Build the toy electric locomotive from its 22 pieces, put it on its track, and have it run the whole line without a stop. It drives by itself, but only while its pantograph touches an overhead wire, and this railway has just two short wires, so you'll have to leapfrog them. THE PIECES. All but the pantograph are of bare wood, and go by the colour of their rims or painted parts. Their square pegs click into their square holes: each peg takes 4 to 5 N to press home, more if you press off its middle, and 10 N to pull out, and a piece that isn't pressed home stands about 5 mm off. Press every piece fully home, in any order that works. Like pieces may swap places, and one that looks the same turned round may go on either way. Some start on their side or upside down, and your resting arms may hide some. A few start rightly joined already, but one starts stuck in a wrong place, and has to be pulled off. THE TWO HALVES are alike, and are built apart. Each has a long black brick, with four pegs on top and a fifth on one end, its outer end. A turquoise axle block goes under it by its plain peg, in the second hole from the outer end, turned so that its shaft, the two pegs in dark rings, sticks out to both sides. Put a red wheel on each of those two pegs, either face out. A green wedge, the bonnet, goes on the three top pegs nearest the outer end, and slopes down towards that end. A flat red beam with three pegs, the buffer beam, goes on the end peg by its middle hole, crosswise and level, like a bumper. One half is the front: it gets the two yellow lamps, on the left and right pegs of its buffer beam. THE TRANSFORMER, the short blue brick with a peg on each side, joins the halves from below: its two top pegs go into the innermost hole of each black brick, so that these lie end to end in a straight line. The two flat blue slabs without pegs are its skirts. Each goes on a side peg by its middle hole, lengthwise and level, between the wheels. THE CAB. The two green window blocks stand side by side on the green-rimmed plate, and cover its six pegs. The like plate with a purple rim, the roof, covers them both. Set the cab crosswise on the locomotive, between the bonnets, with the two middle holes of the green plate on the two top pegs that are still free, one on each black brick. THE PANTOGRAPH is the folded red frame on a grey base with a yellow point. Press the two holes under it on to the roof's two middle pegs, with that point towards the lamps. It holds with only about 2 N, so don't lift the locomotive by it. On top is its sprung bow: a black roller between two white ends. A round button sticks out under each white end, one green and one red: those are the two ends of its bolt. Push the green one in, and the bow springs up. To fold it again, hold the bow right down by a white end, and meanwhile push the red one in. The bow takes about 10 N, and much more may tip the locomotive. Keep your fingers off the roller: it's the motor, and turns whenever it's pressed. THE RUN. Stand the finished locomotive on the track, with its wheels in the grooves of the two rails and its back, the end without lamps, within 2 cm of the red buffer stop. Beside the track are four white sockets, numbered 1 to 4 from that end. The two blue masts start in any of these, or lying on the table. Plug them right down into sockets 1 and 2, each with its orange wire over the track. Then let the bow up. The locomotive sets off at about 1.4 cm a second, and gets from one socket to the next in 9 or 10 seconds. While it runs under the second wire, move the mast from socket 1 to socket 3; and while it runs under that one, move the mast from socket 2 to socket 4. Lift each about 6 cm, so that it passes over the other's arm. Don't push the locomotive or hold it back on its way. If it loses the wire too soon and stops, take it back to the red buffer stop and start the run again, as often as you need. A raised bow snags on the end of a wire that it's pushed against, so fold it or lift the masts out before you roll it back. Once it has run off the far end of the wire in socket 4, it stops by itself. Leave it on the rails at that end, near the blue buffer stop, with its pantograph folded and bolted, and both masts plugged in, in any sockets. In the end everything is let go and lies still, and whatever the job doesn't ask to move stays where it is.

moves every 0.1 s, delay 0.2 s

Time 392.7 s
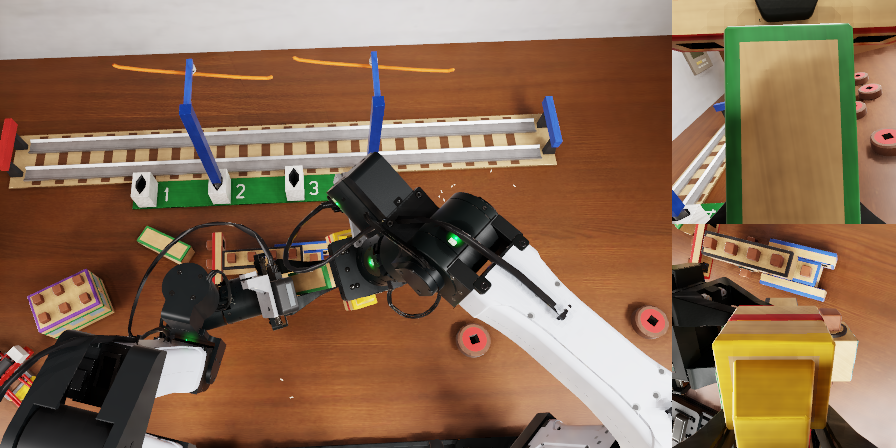C569 R504667302466592518590527534030 L499683306596501526525530408031

R502535499493499493490 L510468488515510497490
R501532500490498492490 L509471490513509497490
R500524501491498494490 L506476493509507497490
R498518500493498495490 L505481495507505497490
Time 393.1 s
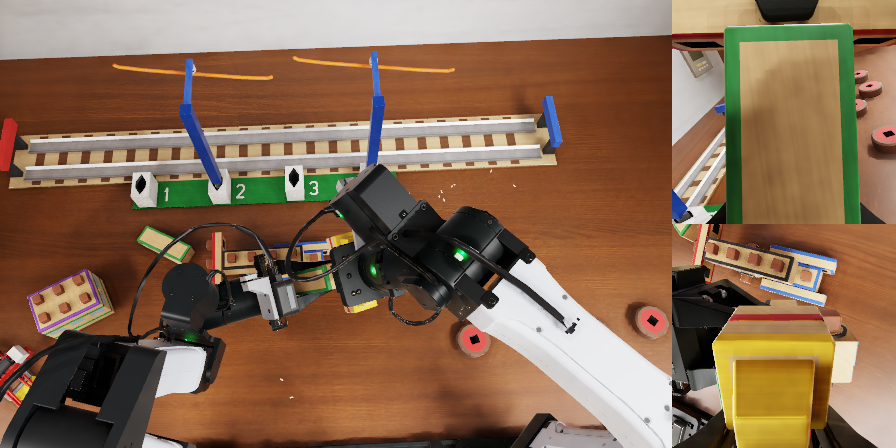C569 R505668302464591522590527534030 L499683306597501526524532408031

R498514501495498496490 L504484497506503498490
R498513501495498497490 L504485497505503498490
R498510502496498497490 L503488498504502498490
R498507502496498498490 L502490499503502499490
